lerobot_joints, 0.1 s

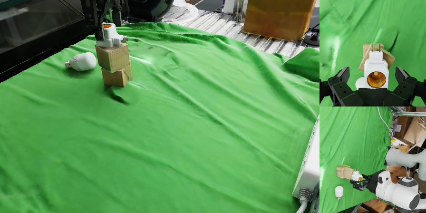R joints 12 13 0 -128 0 141 44, 532 121 153, 0 0 -100, -97 -24 0, 85. Camera 69 -334 418, 65 44 -62, 54 -84 -3
{"j1.pos": 12.3, "j2.pos": 13.3, "j3.pos": 0.5, "j4.pos": -127.9, "j5.pos": -0.4, "j6.pos": 141.0, "j7.pos": 44.3, "grip.pos": 100}

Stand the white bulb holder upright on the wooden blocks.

{"j1.pos": 12.5, "j2.pos": 3.3, "j3.pos": 0.7, "j4.pos": -129.8, "j5.pos": -0.2, "j6.pos": 133.0, "j7.pos": 44.4, "grip.pos": 100}
